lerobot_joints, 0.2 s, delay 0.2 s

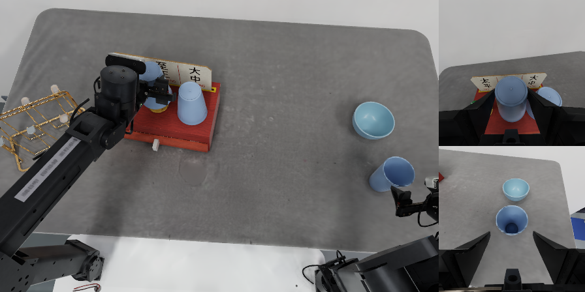R joints -64 79 54 -49 -45 -69, 225 -492 132, 69 14 -71, 19 -98 0, 88. L joints -21 81 68 -15 -11 -6, 424 165 256, 86 -14 -49, -15 -99 0, 61. Camera -1 -8 876, 38 0 -92, 5 -100 2
{"right_j1.pos": -64.0, "right_j2.pos": 78.9, "right_j3.pos": 54.3, "right_j4.pos": -49.3, "right_j5.pos": -45.4, "right_j6.pos": -68.8, "right_grip.pos": 98, "left_j1.pos": -21.5, "left_j2.pos": 81.1, "left_j3.pos": 67.8, "left_j4.pos": -14.8, "left_j5.pos": -11.3, "left_j6.pos": -5.8, "left_grip.pos": 67}

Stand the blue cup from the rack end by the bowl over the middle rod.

{"right_j1.pos": -64.0, "right_j2.pos": 78.9, "right_j3.pos": 54.3, "right_j4.pos": -49.3, "right_j5.pos": -45.4, "right_j6.pos": -68.8, "right_grip.pos": 100, "left_j1.pos": -22.0, "left_j2.pos": 81.7, "left_j3.pos": 60.3, "left_j4.pos": -6.8, "left_j5.pos": -12.3, "left_j6.pos": -4.9, "left_grip.pos": 48}
